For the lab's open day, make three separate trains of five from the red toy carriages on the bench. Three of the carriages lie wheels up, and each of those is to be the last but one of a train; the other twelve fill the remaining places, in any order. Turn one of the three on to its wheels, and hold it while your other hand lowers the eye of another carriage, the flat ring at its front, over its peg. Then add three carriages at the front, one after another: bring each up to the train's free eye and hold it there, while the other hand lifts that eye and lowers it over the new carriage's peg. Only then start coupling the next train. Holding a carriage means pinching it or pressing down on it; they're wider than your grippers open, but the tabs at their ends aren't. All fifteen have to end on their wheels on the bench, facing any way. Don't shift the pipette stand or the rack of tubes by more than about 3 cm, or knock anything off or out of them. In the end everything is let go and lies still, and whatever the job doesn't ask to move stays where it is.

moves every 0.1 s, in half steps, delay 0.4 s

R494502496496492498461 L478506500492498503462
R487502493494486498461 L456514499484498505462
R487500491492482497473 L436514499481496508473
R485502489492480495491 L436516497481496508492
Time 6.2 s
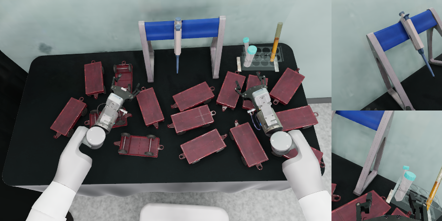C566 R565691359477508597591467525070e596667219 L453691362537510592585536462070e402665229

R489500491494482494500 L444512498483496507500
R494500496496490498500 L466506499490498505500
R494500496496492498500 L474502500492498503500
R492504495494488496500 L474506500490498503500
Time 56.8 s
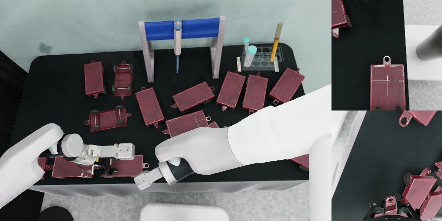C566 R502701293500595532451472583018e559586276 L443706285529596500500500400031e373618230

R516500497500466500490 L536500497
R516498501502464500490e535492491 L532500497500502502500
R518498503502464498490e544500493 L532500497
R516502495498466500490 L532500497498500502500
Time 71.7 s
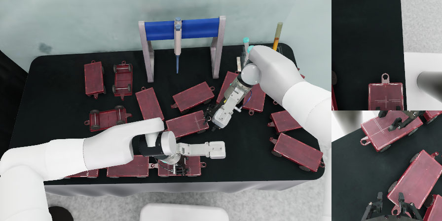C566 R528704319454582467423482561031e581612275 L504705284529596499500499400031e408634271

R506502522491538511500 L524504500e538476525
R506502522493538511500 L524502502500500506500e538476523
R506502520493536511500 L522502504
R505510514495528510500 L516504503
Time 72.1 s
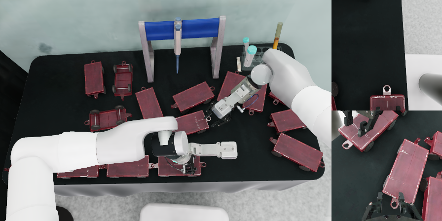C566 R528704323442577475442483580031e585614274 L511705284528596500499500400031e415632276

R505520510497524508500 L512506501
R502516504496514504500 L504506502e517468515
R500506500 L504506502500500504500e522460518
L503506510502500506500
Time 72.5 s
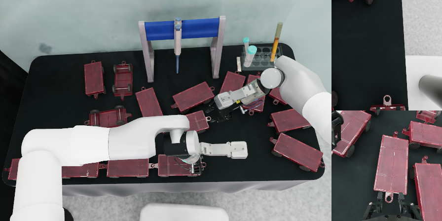C566 R529705328431572487466484593031e590616271 L516705284526596500499500400031e422629279

L504506504
L504506502
L506508502500498504500e525466514
L502506502e525454516
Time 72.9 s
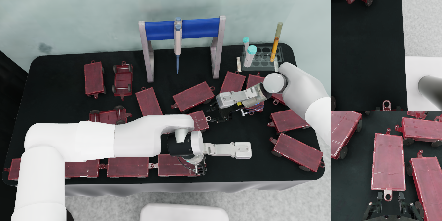C566 R530707329429570492474484595031e592617270 L519706284526597500499500400031e425626281

L501504510504500506500
L503506508504500506500
L500506502e517478507
L496506502e508478505
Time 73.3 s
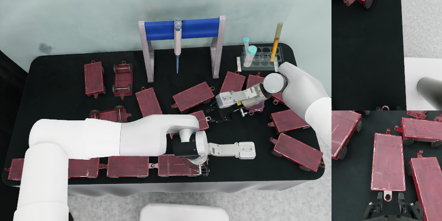C566 R530707329428569492474484595031e592617270 L521707283525597499500499400031e428623283

L493502509
L492502507
L492502505
L492504505
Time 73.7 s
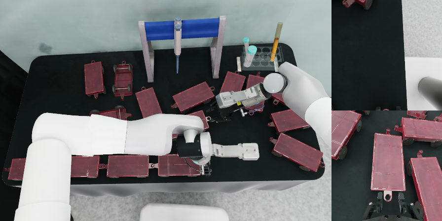C566 R530707329428569492474485595031e592618270 L523707283524597500499500400031e432620284

L496502502
hold
hold
hold
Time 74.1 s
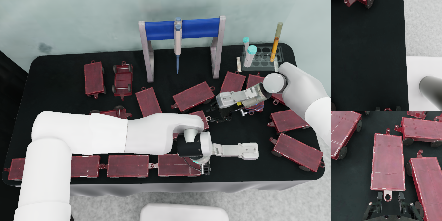C566 R530707329428569492474485595031e592618270 L522707284523597501499501400031e432618284

hold
R498518498 L498506500
R496532498 L498512500
R496534498 L498512500e510474505
R496528498 L498514498e515466507
R496522498 L494512506
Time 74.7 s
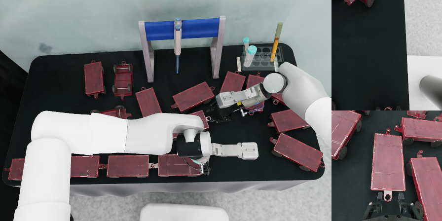C566 R530707329428569492475485595031e591618270 L522708284523597501499501400031e432618284

R496518498 L494512502
R498510500 L498512500498502500500
L498514500e512482503
L498510502e514478503
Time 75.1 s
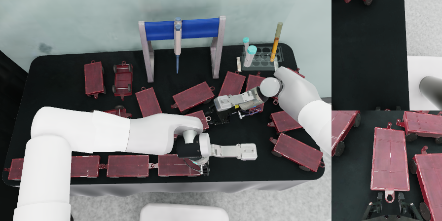C566 R529713329429569492475485596031e589622270 L522710284523597501499501400031e434615285

L496508504
L496510502
L496508500
L498504498
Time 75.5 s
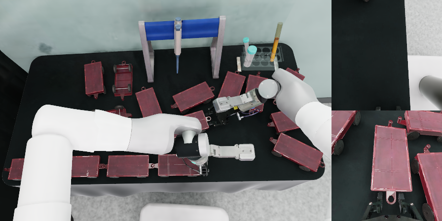C566 R528715329429569492475485596031e588623271 L521713284523597499499499400031e435613285

Le506492502
Le506492502
hold
hold
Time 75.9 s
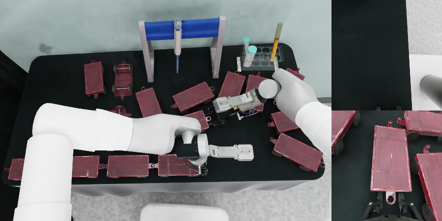C566 R528715329428569492475485595031e588623271 L520714284523597500499500400031e436612286

hold
hold
hold
R502500500500500500469
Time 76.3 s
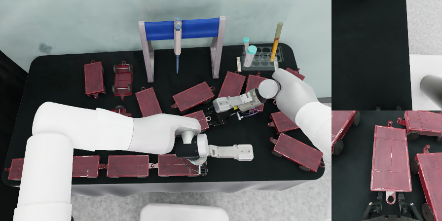C566 R528715329428569492474485595031e588623271 L520714284523597500499500400031e436611286

R502500500500500500469
R502500500500500500480
R500500500500500500482
R500500500500500500482
R500500500500500500482
R505498492
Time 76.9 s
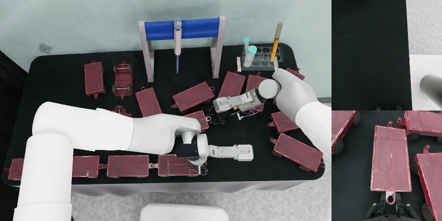C566 R528715329428569492474484595018e588623270 L520714284523597500499500400031e436611286

R509496485
R512486479
R512474477
R507436487
R502404498
R524416496499504508490
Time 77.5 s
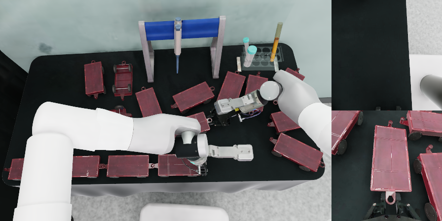C566 R529714327428569492474485595018e591621270 L520714284523597500499500400031e436611286

R547444484495510514490e555492458
R553474480493510513490e549506460
R549484480493510517490
R556488475493512519490
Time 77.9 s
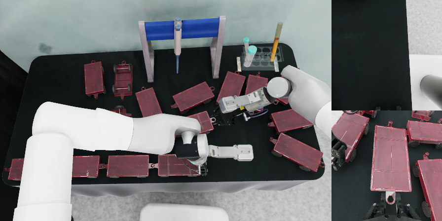C566 R531702324428569492475485596018e598613266 L520714284523597500499500400031e436611286

R566496477493516517490
R564492477493514519490
R564492473493514519490
R561494479495514514490
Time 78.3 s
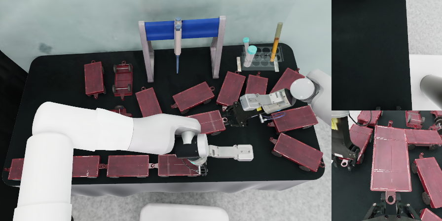C566 R542696319421560494482487598018e607613259 L520714284523597500499500400031e436611286

R549496464498510504490
R542494451502506494490
R538492445503504490490
R534488445505504488490
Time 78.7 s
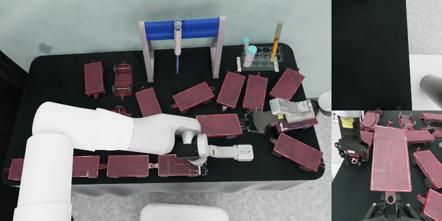C566 R555695314413550499493490599018e614615250 L520714284523597500499500400031e436611286

R533490439505504488490
R532488443503506488490
R528502444505508486490
R523512442507508481490
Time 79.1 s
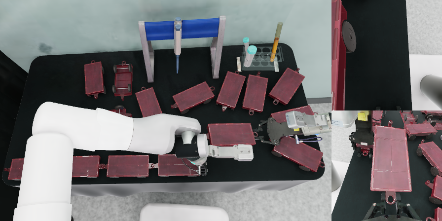C566 R564695304416555503497490599018e621612239 L520714284523597500499500400031e436611286

R519516440505506482490
R503530466503504492490
R493544487
R491552489500500498490
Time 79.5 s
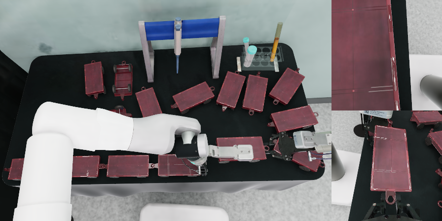C566 R571696292424564508499487599018e626608223 L520714284523597500499500400031e436611286

R495544490
R496524494
R498520496
R496520500
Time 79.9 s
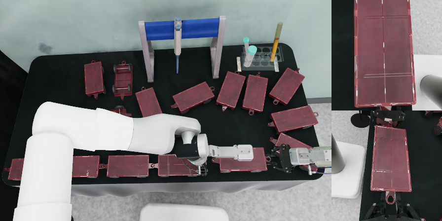C566 R572703286428569512501484599018e627609216 L520714284523597500499500400031e436611286

R496522498
R496518498
R496516498e498512504
R496512498e500512500
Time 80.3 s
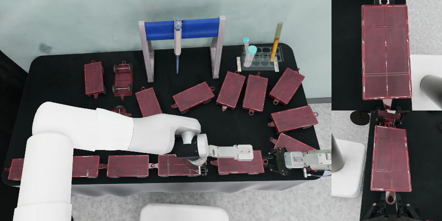C566 R572709285429569512501484599018e627609220 L520714284523597500499500400031e436611286

R496512500
R498514500
R496508502
R498504500
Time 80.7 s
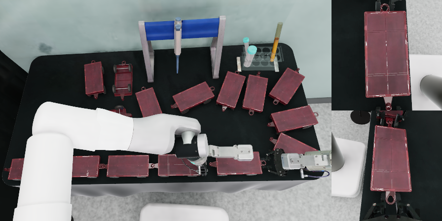C566 R571712285429569512501484599018e626611222 L520714284523597500499500400031e436611286

hold
hold
hold
hold
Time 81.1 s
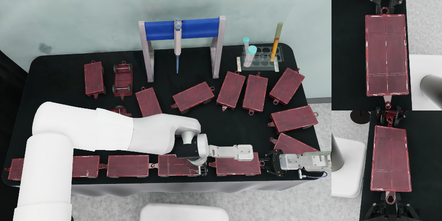C566 R571714285429569512501484599018e626612223 L520714284523597500499500400031e436611286

L500500500500500500469
L500500500500500500469
L500500500500500500481
L500500500500500500483
L500500500500500500483
L500500500500500500483
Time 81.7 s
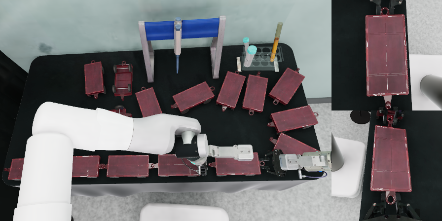C566 R571715285429569512501484599018e626612223 L520714284523597500499500400019e436611286

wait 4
L502490500500500494490
L502478500501500486490
L500472502501500486490
L500472502499500490490
L512482503
L516492505
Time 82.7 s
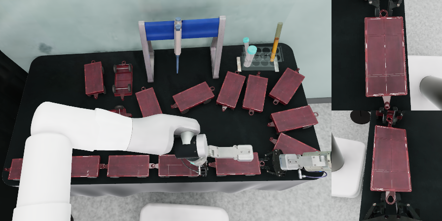C566 R571715285429569512501484599018e626612223 L521713284526597499498500400018e435611286

L518496503
L510500501
L510502501
L512504501
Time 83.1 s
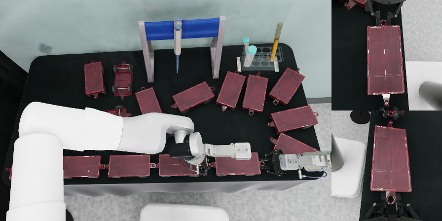C566 R571715285429569512501484599018e626612223 L522709284531595499498500400018e431609285

L514502501
L508504501
L502506502
L500504502
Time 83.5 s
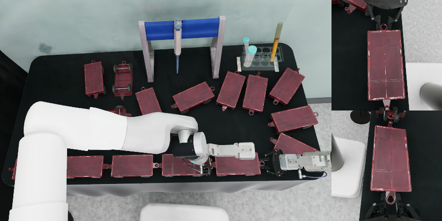C566 R571715285429569512501484599018e626612223 L525709284532595499498500400018e433610285

L500502504
hold
hold
hold
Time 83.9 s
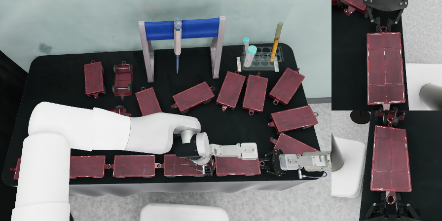C566 R571715285429569512501484599018e626612223 L526710283532595499498499400018e435611286

hold
L500506500
L500510500
L500512500
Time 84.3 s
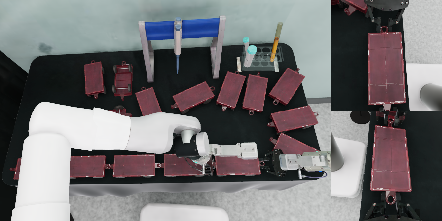C566 R571715285429569512501484599018e626612223 L526710284531595499498500400018e435611286

L500514500
L498516500
L498516500
L498510500
L498504500
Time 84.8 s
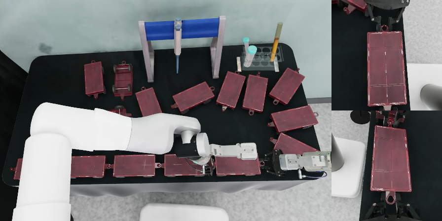C566 R571715285429569512501484599018e626612223 L526711284532595499498500400018e435612286

hold
hold
hold
hold
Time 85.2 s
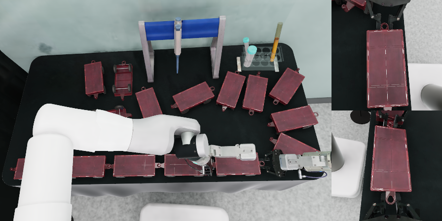C566 R571715285429569512501484599018e626612223 L526713284532595499498500400018e436613285

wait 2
R500498500500500498514 L500500500500500500514
R500498500500500498514 L500500500500500500514
R502500500500500500512 L500500500500500500513
R504502500
R506480500 L498478500
R506458500 L494454502
R496452524502494496500 L469456514
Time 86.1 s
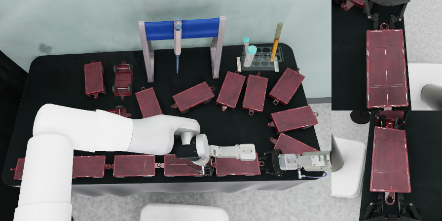C566 R570714285429569512501484599029e626612223 L526714284531595499498500400029e436613285

R485456541504488494500 L446470522502498498500
R481464542506488496500 L446482522
R478482546504488494500 L443490521500498498500
R472496554503484492500 L438496523
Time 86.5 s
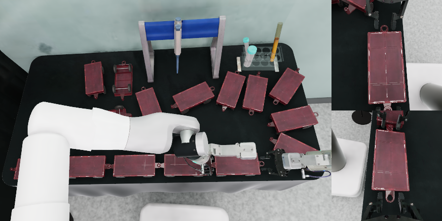C566 R571710285429570510500486599030e627611221 L525709284532595499498499400031e433610285

R463496565505480492500 L426500530500496498500
R477498540504488494500 L455498518e455500486
R477498538504488494500 L453498518e457500483
R476502546503486492500 L445498516500498498500
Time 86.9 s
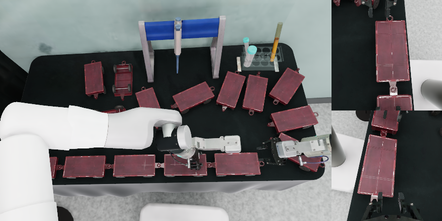C566 R568705293432573505490484598030e625610226 L514706288533594499499500400031e423605283

R467498559505482492500 L430500528
R481498538504488494500 L455500516
R482498531504488494500e480510530 L455498518500498498500
R483500535506484494500e475512536 L443496521
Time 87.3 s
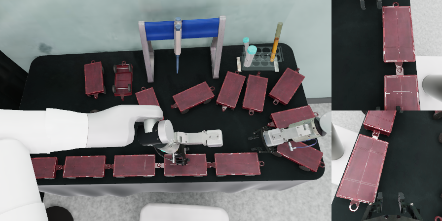C566 R562705302436576500479483596030e621611238 L503706293534594500500500400031e413604280

R471498544506482494500 L426498530500496498500
R484502527504490494500 L455498520
R484500525504490496500 L453500520
R486500531506486494500 L444498523502498498500e459506469
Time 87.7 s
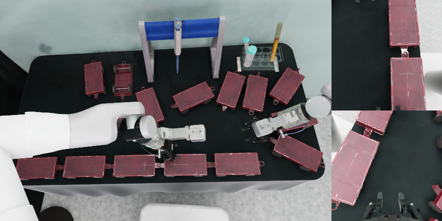C566 R558705310440580496468481593030e616612247 L492706296536593500500500400031e406602276

R479498536508482493500 L426500532e451510462
R486498523504488496500 L457500517
R490498521504488496500 L457498517500496498500
R488500525506486494500 L443498521
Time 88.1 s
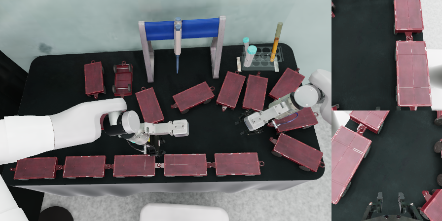C566 R554705316443582493459480589030e611613254 L481706300536593500501500400031e399600271

R482500529508484493500 L426500532500494498500
R487498519506490496500 L454498522e476512476
R491498519506490496500 L453498520e476514474
R492500521508484495500 L446498522500498498500
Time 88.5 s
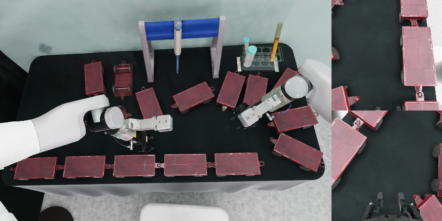C566 R552705321448585490450479584030e606613260 L471706304538593501502500400031e392601266

R486498523508482493500 L430500530
R491498515504490496500 L453500520502496498500
R491498515506490498500 L453498520
R493500517508486495500 L442498523
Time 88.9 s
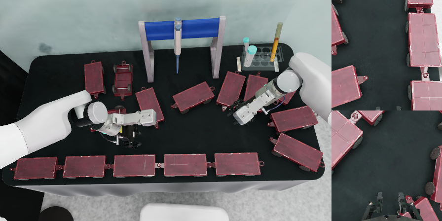C566 R549705325452587489441477578030e601613264 L460706308539592501504500400031e387602260

R487500519508482495500 L428500532500496498500e484514477
R493498515504490498500 L456500522e489514485
R495500512506490498500 L455500520
R495500512508486495500 L443498521502498498500
